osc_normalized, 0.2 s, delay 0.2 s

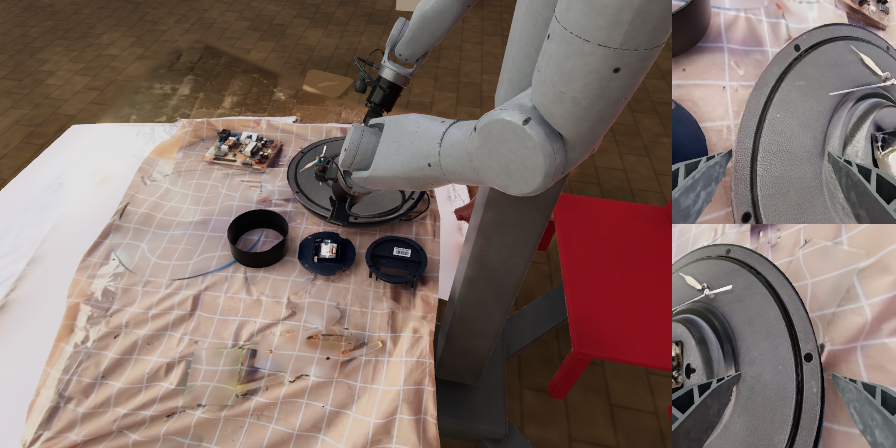R 293 -362 41, 34 40 -85, 6 -91 -41, 75. L 296 -104 50, 30 -39 -87, -7 -92 39, 76. Camera 148 642 752, 15 -69 -71, -98 -21 0

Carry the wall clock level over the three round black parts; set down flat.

[-0.002, 0.018, -0.004, 0.000, 0.000, 0.000, -0.81, 0.002, -0.006, -0.003, 0.000, 0.000, 0.000, -0.81]
